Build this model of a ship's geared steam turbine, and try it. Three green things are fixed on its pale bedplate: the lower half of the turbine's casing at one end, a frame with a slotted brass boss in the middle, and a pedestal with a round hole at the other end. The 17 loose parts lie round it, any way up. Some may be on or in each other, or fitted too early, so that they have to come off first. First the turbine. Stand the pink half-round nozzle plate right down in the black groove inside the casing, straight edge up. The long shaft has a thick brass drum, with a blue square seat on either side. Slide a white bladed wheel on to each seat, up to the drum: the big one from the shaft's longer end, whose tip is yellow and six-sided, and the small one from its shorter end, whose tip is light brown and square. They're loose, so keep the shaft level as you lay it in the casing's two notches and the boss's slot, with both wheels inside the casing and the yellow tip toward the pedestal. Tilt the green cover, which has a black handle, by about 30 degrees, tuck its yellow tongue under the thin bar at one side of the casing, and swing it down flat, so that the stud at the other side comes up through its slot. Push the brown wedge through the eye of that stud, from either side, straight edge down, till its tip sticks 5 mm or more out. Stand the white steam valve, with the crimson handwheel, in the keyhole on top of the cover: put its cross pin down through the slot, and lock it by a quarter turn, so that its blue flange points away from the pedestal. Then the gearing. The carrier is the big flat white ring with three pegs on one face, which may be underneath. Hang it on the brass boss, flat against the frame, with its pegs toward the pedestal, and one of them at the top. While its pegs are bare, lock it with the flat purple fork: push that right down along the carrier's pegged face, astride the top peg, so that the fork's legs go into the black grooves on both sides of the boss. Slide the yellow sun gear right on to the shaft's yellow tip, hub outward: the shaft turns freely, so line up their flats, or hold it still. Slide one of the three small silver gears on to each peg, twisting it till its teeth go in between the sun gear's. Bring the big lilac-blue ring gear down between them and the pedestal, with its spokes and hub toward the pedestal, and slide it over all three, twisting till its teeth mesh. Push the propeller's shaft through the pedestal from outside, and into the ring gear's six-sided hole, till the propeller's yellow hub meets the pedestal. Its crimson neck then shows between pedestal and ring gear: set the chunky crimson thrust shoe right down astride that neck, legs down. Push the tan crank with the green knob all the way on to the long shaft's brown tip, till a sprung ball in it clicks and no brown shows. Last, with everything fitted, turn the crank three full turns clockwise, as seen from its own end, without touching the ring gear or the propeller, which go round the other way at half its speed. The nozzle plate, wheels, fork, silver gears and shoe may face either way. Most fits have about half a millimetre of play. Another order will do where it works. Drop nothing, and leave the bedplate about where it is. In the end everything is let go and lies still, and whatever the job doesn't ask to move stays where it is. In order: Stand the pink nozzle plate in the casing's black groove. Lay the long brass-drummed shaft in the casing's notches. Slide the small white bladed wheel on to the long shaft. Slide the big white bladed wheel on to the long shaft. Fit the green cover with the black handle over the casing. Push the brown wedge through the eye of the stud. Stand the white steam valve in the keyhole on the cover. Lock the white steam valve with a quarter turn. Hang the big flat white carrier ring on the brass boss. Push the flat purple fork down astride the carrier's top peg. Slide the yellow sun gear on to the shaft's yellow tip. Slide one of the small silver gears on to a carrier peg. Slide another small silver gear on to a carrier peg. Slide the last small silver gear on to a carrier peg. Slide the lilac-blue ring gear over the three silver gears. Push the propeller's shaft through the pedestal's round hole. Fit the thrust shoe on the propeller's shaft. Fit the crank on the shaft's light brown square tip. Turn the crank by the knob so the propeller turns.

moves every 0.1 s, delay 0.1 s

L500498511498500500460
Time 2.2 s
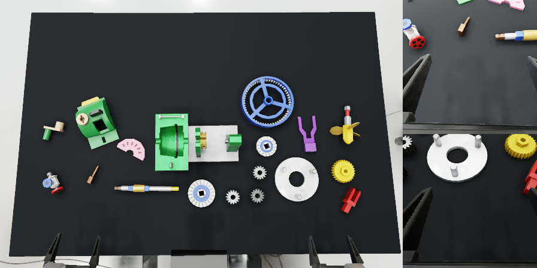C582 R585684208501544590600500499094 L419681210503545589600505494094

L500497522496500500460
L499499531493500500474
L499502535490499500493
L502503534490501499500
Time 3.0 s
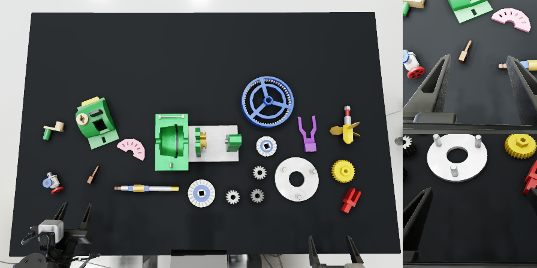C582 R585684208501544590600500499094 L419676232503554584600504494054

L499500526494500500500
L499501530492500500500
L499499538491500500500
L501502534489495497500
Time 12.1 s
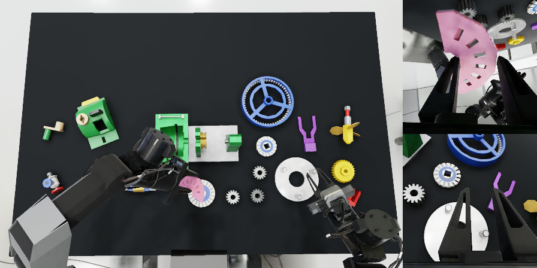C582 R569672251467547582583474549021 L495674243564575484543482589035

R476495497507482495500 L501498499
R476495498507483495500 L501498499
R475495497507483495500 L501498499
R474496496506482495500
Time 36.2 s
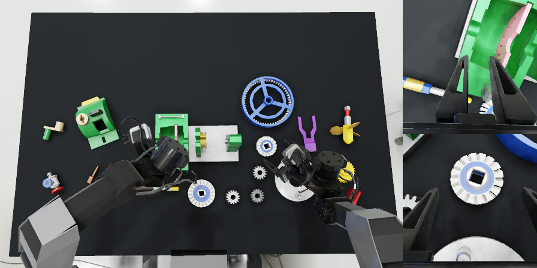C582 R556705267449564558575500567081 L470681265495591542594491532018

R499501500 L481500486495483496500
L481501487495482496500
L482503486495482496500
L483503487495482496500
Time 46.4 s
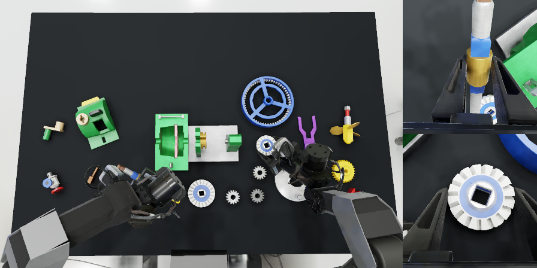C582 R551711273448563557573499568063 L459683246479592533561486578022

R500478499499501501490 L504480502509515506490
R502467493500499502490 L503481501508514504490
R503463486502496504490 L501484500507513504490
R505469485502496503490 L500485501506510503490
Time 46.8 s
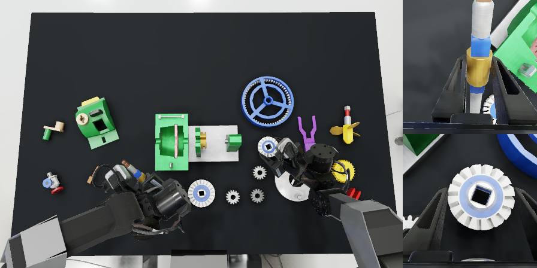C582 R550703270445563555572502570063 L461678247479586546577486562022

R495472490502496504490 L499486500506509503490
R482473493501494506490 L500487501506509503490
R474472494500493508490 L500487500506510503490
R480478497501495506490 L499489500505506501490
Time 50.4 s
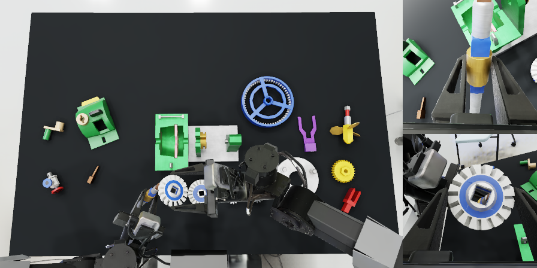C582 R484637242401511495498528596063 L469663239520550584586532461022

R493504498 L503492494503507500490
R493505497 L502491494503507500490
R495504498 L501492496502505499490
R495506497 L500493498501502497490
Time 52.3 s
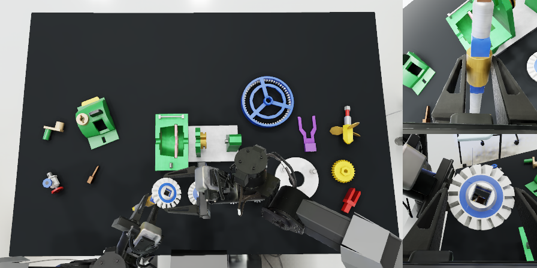C582 R480640241401512493496529596063 L471660236528546584581537453022

R498504498
R498505499499500500490
R498505499
R498504499
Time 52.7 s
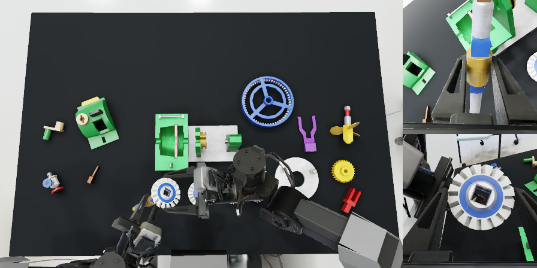C582 R480641240401512493497529596063 L471660236528546584581536453022

R497505498
R496506498
R496506498
R496507498
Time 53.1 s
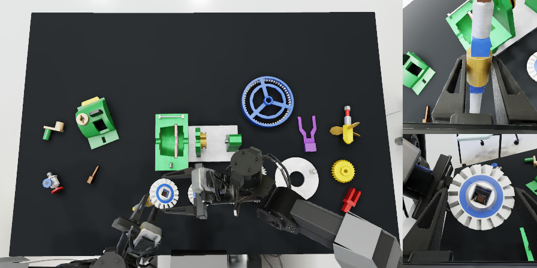C582 R479643240401512493497529596063 L471660236528546584581536453022

R496506498
R497506498
R497506498
R496507497
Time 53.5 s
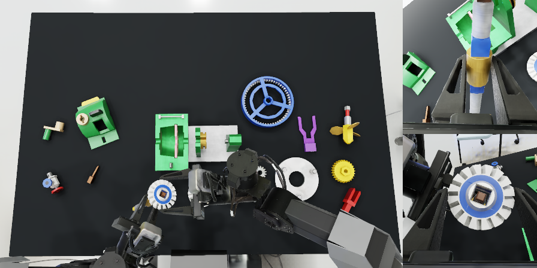C582 R477645239401512493497529596063 L471660236528546584581536453022

R496506497
R496507497
R496507498
R496506498
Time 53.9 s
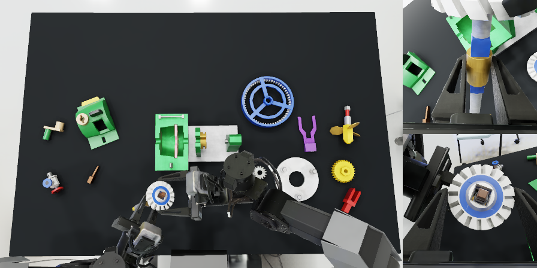C582 R476647238401512493497529596063 L471660236528546584581536454022

R496506498
R496506498
R497506498
R498504499498503499490
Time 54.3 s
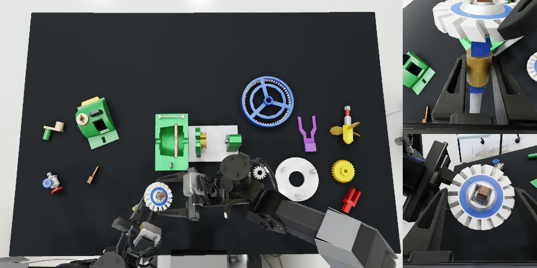C582 R475649238401512493497529596063 L471660236528546584581536454022

R499502500495507498490
R499502500500501500490
R500502500505494502490
R499503501506492502490
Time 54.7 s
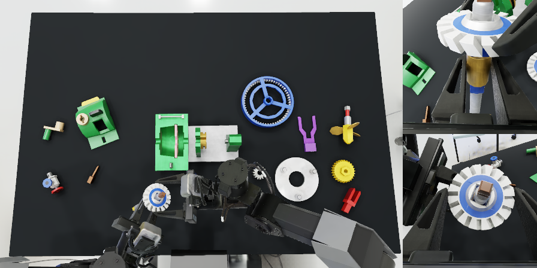C582 R474651237401513495499531595063 L471660236528546584581536454022

R498504502506492502490
R498503500501499501490
R498503500495506498490
R498503499494509497490
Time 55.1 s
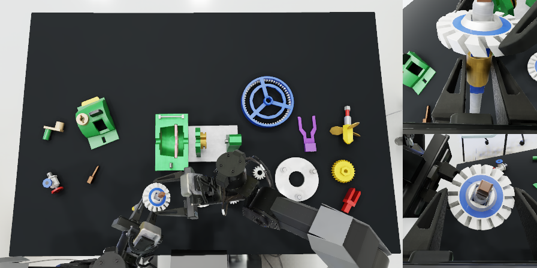C582 R473651237401511490493527596063 L470661236527546584581537454022

R499502498495508497490
R498504499500501500490
R498506499504494501490
R497508499506491502490
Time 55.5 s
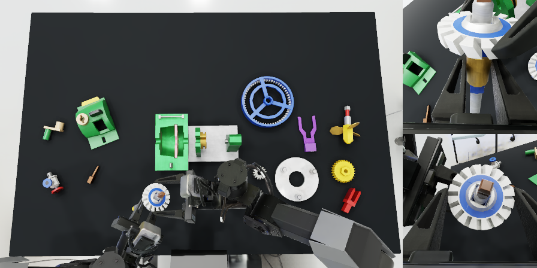C582 R473652237401512496500530595063 L470661236527546584581537454022

R497507500505491502490
R498504500500499500490
R497504499496506498490
R497505498497505498490
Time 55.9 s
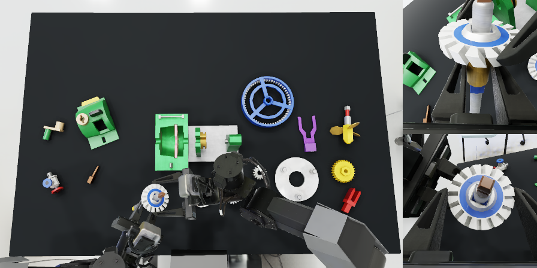C582 R472653237401510488491526596063 L470661236527546584581537454022

R498504498
R498503499
R498502499
R499502499
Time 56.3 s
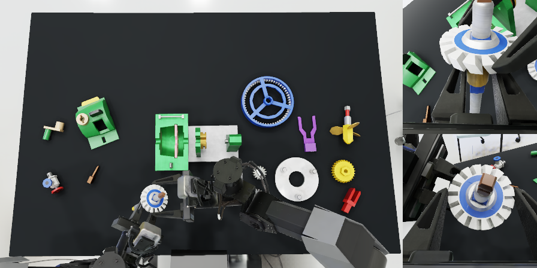C582 R472654236401512493496529596063 L470661236527546584581537454022

R499503499
R498502499
R498502499
R499502499
R499503499
R500500501500500500514 L500500500
R502498503501500500510 L499501500
R502499502501500500508
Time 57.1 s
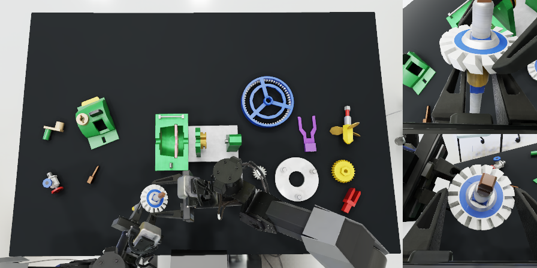C582 R472654236401512493496529596068 L471660236528546584581536453022

R502498503 L497502500
R509499502 L497502500
R515499502 L497502500
R525498502500501499500 L498502500
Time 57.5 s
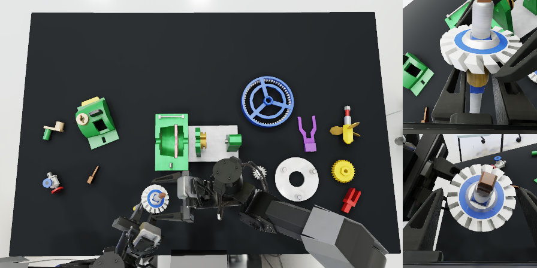C582 R472654236401512492496529596073 L471660236529546584581536453022

R533495505501502498500 L498502500
R535505504502507494500
R534516502503511489500
R523514500502508492500
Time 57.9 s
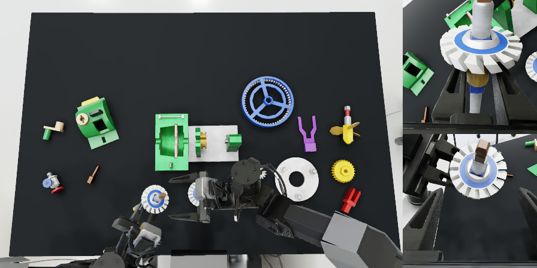C582 R482656236402518497502528596073 L471661236529546584580536453022

R520516498502507493500 L497500499498494497490
R521525498502509491500 L495501498495490493490
R521526496501508491500 L498499498496492492490
R520527495502507491500 L498498500496492492490
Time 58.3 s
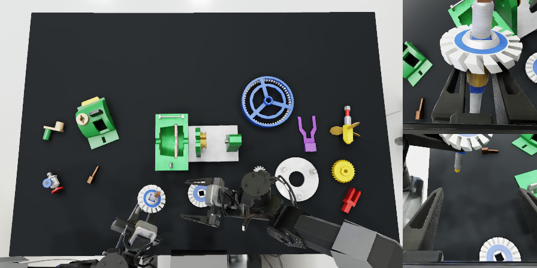C582 R489665235405530508516525596073 L469661236524548585586530459022

R520529494503508491500 L497499500495490491490
R518527493501507491500 L498499501496491493490
R516529493501507491500 L498499501497492493490
R515531495502508491500 L497500502496491493490
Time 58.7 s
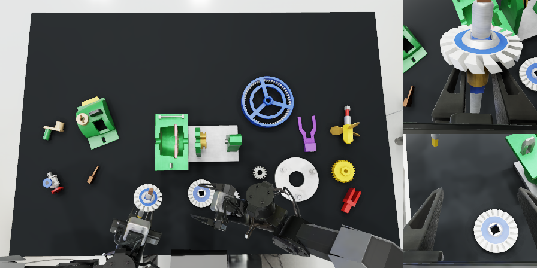C582 R495676233410540517527520594073 L467662236519550584593519468022

R515533493501507491500 L496501503496490493490
R514535492500507490500 L496500504496490493490
R513537493501508489500 L496500504496489492490
R511532493500506490500 L496500504496490493490
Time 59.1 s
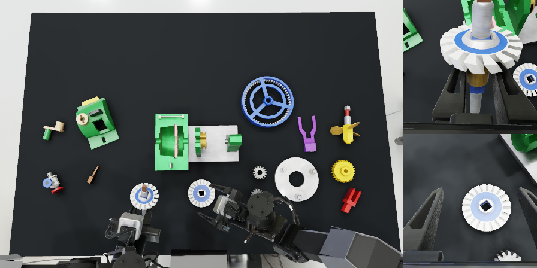C582 R502689232420551531542512590073 L466662236513554583598504482022

R509534494500507490500 L496500504495489492490
R508536497502509489500 L496501505494488491490
R505526495500505492500 L498500504497493495490
R498520498499503494500 L498500505497492494490
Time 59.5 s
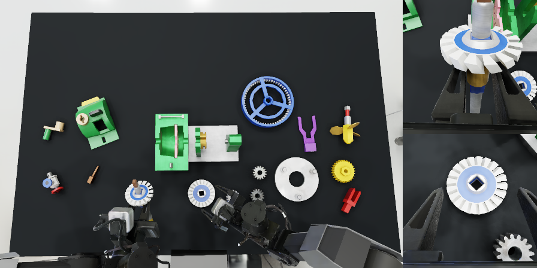C582 R505701231431561541553503585073 L464663237507558581600492497022

R493514506501504496500 L497502505494488490490
R493510505501503497500 L497502506493486489490
R497506501 L498502507493487490490
L498502507493487490490
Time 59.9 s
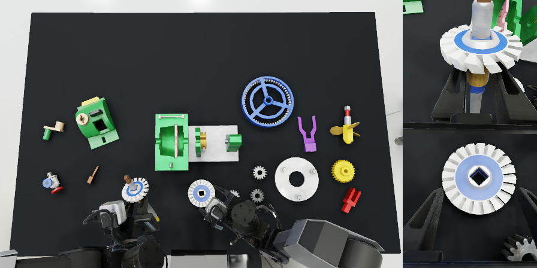C582 R503707232437564543556500583073 L462664239502563577596478515022

R501499501 L497502508494486489490
R501498501 L498502509494486489490
R501498501 L498503508493486489490
L498502509493486489490
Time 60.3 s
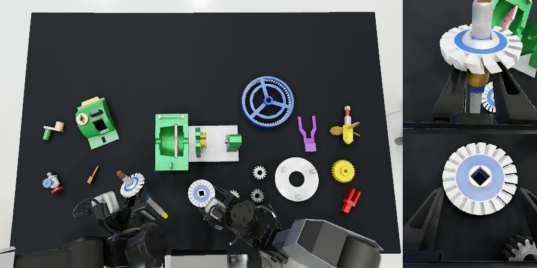C582 R503707232437564543556500583073 L461665242499570572587465535022

L498502510493486489490
L498502510493485489490
L498502510494485489490
L499502511494486489490
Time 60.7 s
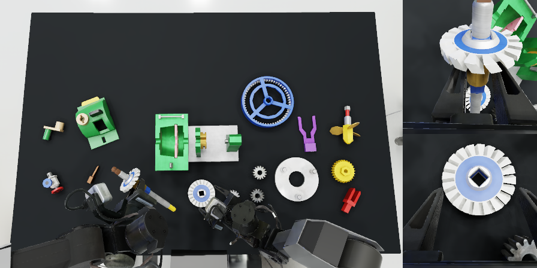C582 R503706232437564543557500582073 L461666245497577564571457555022

L500502512493486488490
L500501513493485488490
L501501513494485489490
L502501514494485489490
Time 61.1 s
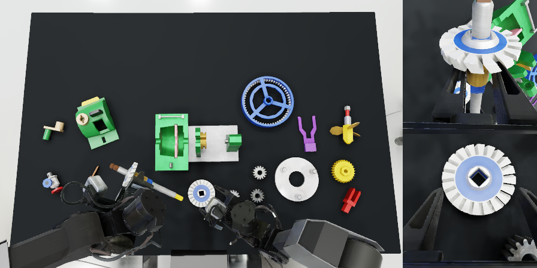C582 R503706232437564543557500582073 L461667249499583556551452571022

L503502514493485488490
L505502516493485488490
L506501517493486489490
L508501518494487490490
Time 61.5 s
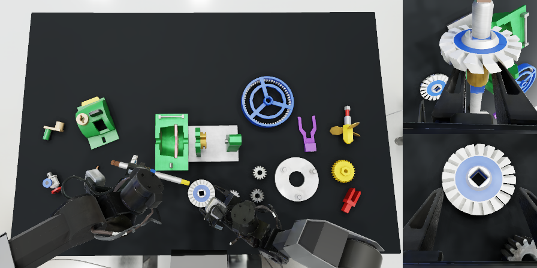C582 R503706232437564543557500582073 L463668254502588548528453584022

L509501517495488491490
L509501514496491492490
L505501508497495496490
L504500506498496497490
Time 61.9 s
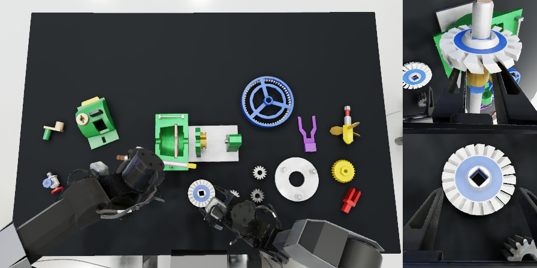C582 R503706232437564543557500582073 L466668259506590544511456589022

L505500506498497497490
L506499507498497496490
L505500507498496497490
L505499507498496497490
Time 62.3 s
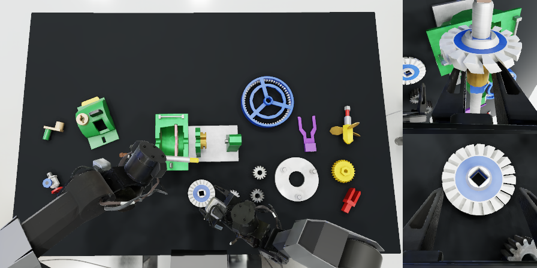C582 R503706232437564543557500582073 L467668261507591542505458591022

L506500506498497497490
L505500504499498497490
L502500502
hold
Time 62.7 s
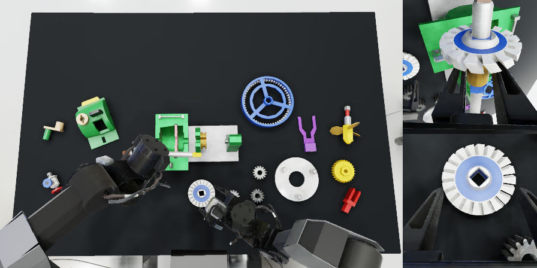C582 R503706232437564543557500582073 L469669263508591540501460591022

hold
L501498500
hold
hold
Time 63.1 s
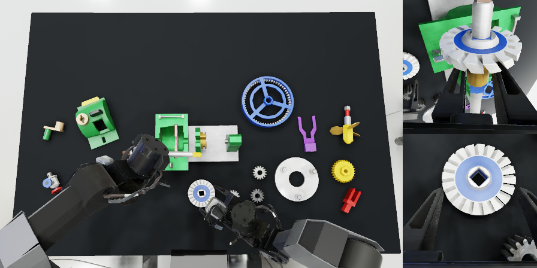C582 R503706232437564543557500582073 L469669263508591540501460592022

hold
hold
R498503502500499500522
R497505503500499500522
R497505504500500500513
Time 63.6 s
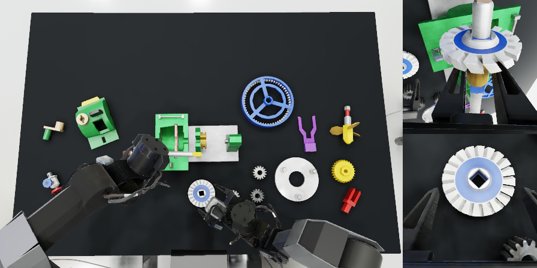C582 R503706232436564543556500583087 L469669263508591540500460592022

R497507503
R495507504
R495507503
R496507503
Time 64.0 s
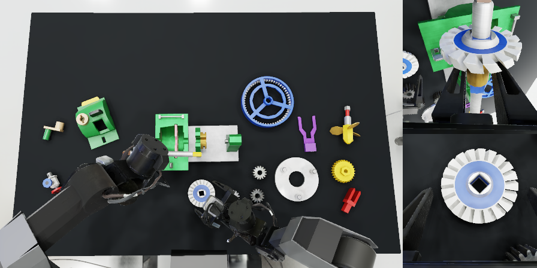C582 R501708233436564543557500582093 L469668263509591540500460592022

R496507503
R496506504
R496506503
R495506504
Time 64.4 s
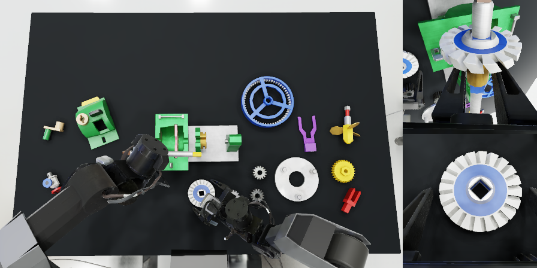C582 R500710234436564543557500583093 L469668263509591540500460592022

R496506503
R498505502
R499503501
hold
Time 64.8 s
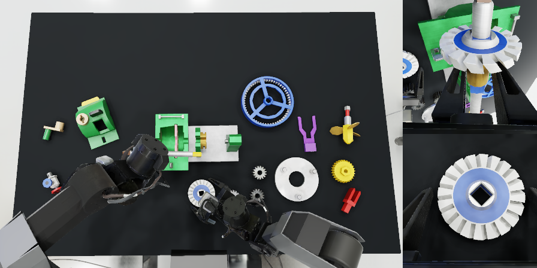C582 R499711235436564543556500583093 L469668263509591540500460592022

hold
hold
hold
R501501500500500500460
R500501500500500501460
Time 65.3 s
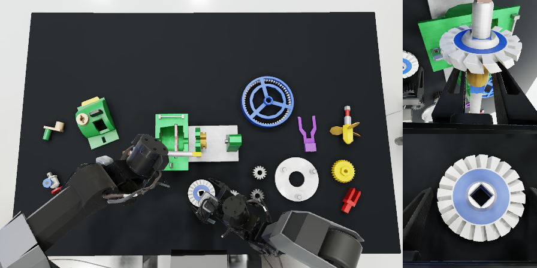C582 R498711235436564543556500583088 L469668263509591540500460592022

R500501500500500500460
R500500500500500500460
R500499499500500500460
hold
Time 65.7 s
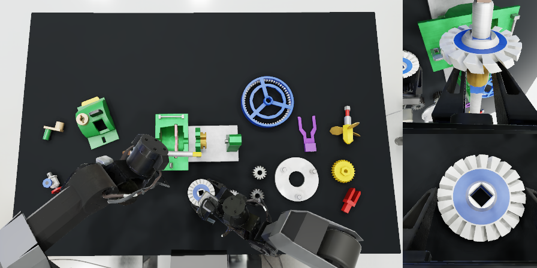C582 R498711235436563543556501583084 L469668263509591540500460592022

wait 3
R499487500 L501499500
R498474501500500501490 L502499500501501500490
R499464503497504507490
R499458506494509513490
R504464508492511513490 L500501498
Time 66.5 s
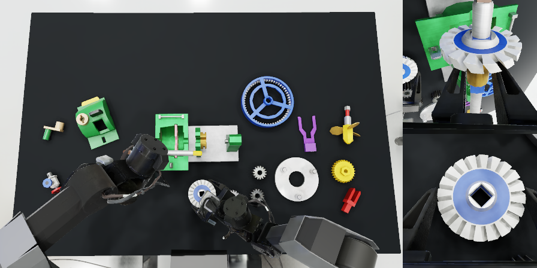C582 R499706235436564542558504581084 L469668264509591541499459591022

R507469510492511513490
R508472512492511514490
R509474512492512514490
R510476513492512513490
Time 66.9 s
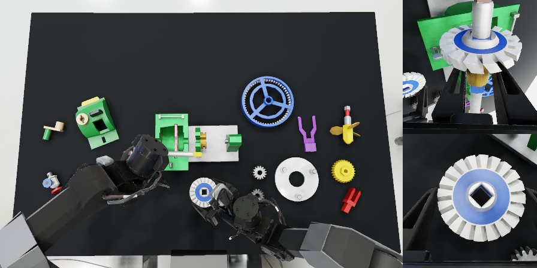C582 R501693238431557545568528568084 L469668263509591541500459591022

R510477513492512513490
R510478513491512513490
R510478514491512513490
R510479514492511513490
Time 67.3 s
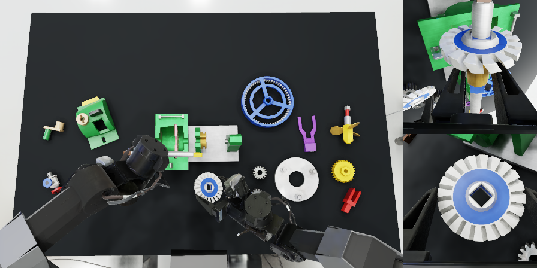C582 R504687241430553548571546553084 L469668263509591541500459591022

R510480514492511513490
R510481514492512513490
R509481514492512513490
R508482514492512513490
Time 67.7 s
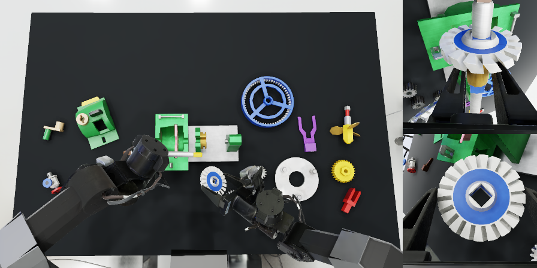C582 R508680246429547553568566532084 L469668263509591541500459591022

R508482514492512513490
R508483514491512512490
R508483514492512512490
R507483514492512513490
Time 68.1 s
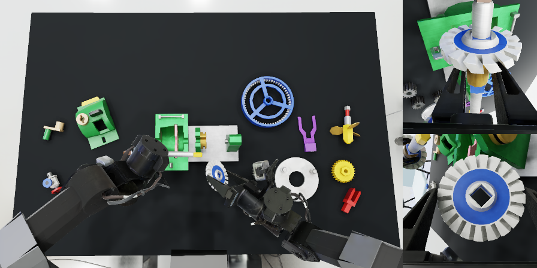C582 R510675251430543558558580511084 L469668263509591541500459591022

R507484514492512513490
R506484514492512513490
R505485514492512513490
R501487512491511513490
